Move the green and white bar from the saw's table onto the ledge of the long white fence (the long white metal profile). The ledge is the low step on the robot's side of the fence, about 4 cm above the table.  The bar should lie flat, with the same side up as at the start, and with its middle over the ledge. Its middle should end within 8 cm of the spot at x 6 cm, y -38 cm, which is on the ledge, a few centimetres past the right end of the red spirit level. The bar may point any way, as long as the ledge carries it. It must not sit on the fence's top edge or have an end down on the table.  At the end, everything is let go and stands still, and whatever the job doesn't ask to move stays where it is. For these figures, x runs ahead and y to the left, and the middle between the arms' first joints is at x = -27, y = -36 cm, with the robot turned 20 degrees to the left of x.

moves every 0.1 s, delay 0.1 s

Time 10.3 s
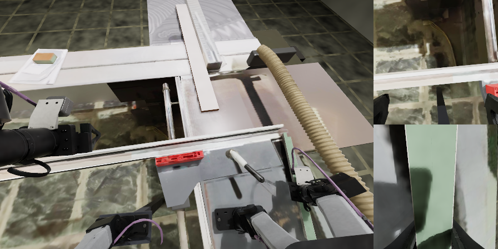C565 R623648239545589500589455489026 L425587284499589546600498505090

R505484491503493494490
R505484494503491494490
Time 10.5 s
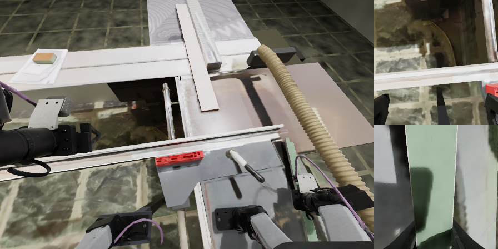C565 R622648237545589500589455490026 L425587284499589546600498505090

R504484492504492495490
R505483491503493494490
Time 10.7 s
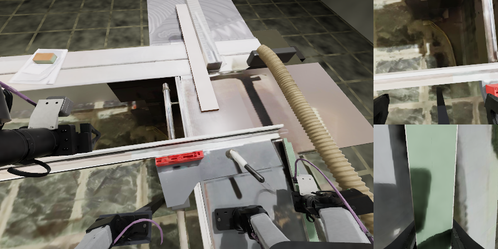C565 R622647235544590501589456492026 L425587284499589546600498505090

R505484497503493494490
R502481497503490494490
